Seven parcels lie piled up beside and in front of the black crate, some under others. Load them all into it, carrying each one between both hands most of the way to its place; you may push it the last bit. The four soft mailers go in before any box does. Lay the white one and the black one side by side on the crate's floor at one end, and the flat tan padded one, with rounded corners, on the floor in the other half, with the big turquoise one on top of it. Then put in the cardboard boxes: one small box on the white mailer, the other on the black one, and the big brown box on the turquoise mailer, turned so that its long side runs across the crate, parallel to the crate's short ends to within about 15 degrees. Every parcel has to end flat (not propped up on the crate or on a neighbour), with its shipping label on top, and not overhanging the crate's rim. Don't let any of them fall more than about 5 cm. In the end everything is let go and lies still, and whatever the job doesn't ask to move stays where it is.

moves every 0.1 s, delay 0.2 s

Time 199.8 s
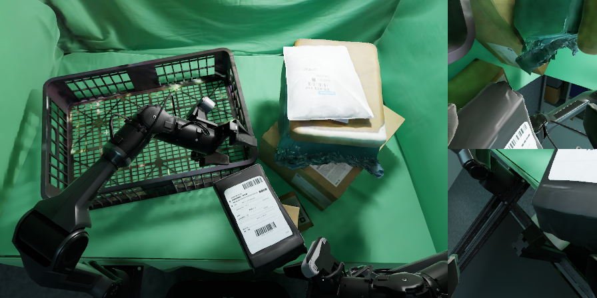C566 R519664244421561505551561561100 L504661315582557494558419508100

R501500503 L502499499
R501500503 L502499499
R501500503
R501500502
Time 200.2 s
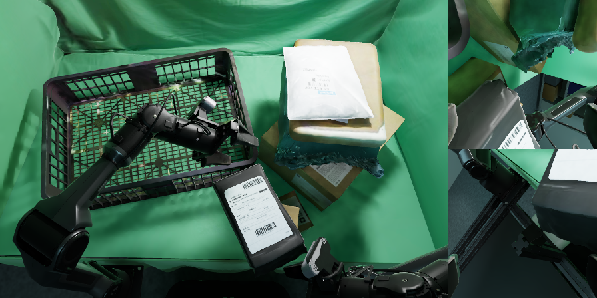C566 R519664244421561505551561561100 L504660315582556494557418508100

R501500502
R501500503
R500500503
R500500503
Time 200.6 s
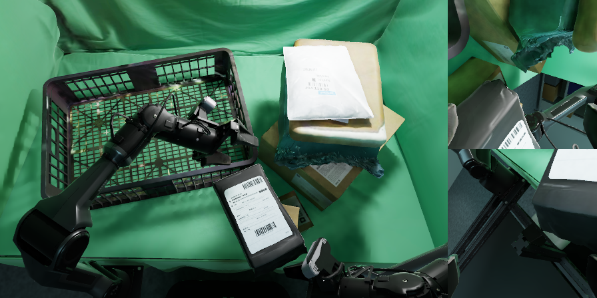C566 R519664244421561505551561561100 L504660315582556493557418508100

R500500503
R500500502
hold
hold
hold
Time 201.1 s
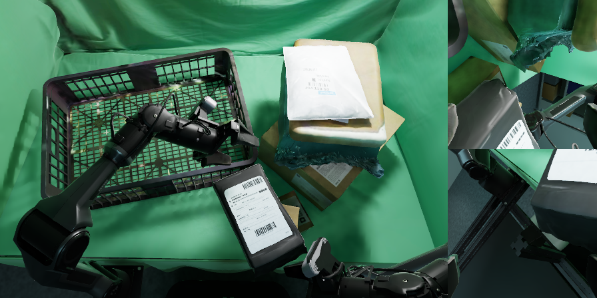C566 R519664244421561506551560561100 L505660315583556493556418508100

R496500508503502501500 L503501492
R496500510501501500500 L503501492
R493501513502502500500 L506501486
R493501509500498500500 L503499490
R492500508500496501500 L504498489501499499500
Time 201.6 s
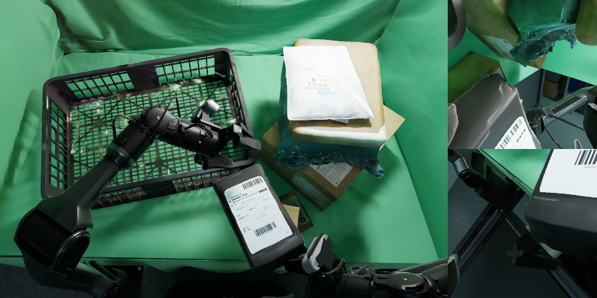C566 R519664247421560510553559561100 L506661312582556491557418508100

R491498510501496501500 L505497487501500499500
R491495508502496503500 L506496485500501499500
R493493507503497503500 L506495482498503498500
R494491508506499503500 L506494479498504498500
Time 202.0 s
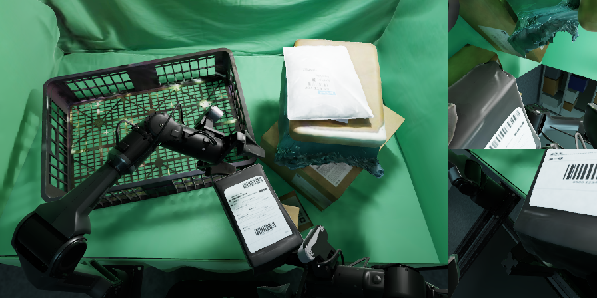C566 R518664251421561511554560559100 L507661309582556490557418508100

R495489511507501503500 L506492478497505498500
R494483513505502503500 L504485480498504498500
R493477516504503502500 L502480482498503498500
R488470525504505501500 L492474488498499498500
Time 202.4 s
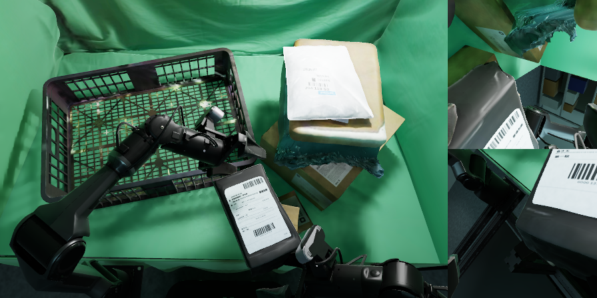C566 R517664250421561508552560561100 L508661308582556491556418507100

R483466532504506501500 L482471493498496498500
R476468547503510501500 L467476501497492499500
R471472558503512501500 L457481508497489499500
R467477567503513501500 L450487512497487500500
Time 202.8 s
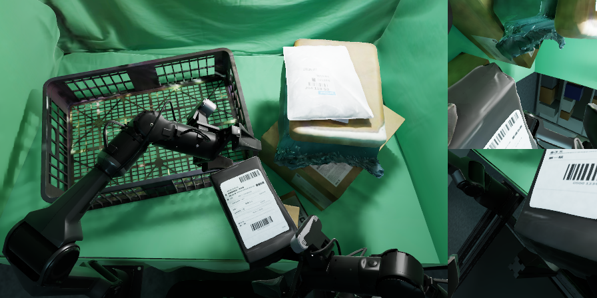C566 R515659255423564508556560558100 L504654311584555498554416508100

R465479571503513501500 L447493514497485500500
R465482574504512501500 L449497516497484500500
R465483575505511502500 L451498516497485500500
R467484576505510501500 L458499517496486500500
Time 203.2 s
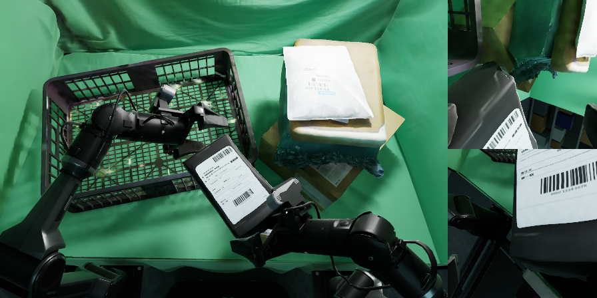C566 R506655272428568514565559548100 L486649322582554517552416517100

R468485577505509501500 L463499517496487499500
R469487577505508500500 L469499516496489499500
R469487575505507501500 L475498518496490498500
R467491572504505500500 L479502518495491497500
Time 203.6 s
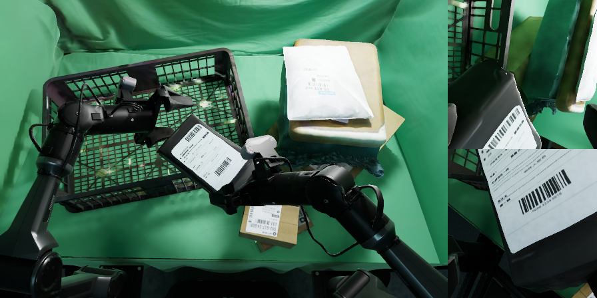C566 R497656294433572518572557539100 L468649333576555535549417527100

R465494570504503500500 L482508518494492497500
R462500561503500499500 L485515514494493497500
R460505552502498499500 L488519511494494496500
R460511539501496499500 L492525504494496496500
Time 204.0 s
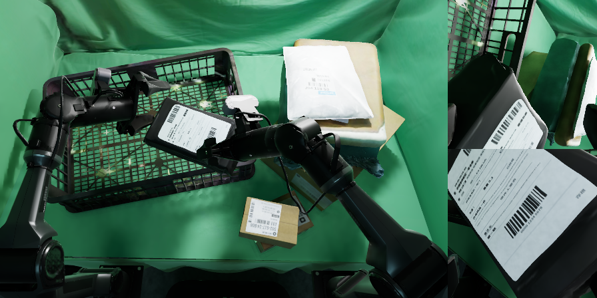C566 R490659318440577522578552534100 L455651344568557546545418534100

R461516528500494499500 L496531499494498496500
R464520515499493499500 L502534492494500495500
R467521507499493499500 L507535489495501495500
R472519495499493500500 L512532482496502495500
